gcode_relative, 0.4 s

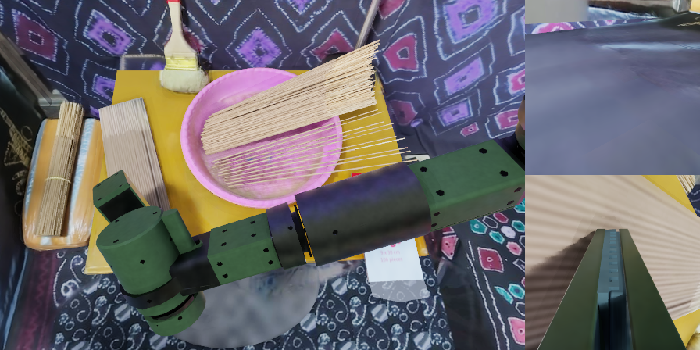R 449 91 275, 58 42 -69, 56 41 72, 0. L 453 382 598, 78 4 -62, -62 -2 -78, 86. Camera 267 -98 782, 41 -3 -91, -5 -100 2

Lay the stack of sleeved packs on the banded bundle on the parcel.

T1 G91 G1 X-21.5 Y-0.8 Z-0.7
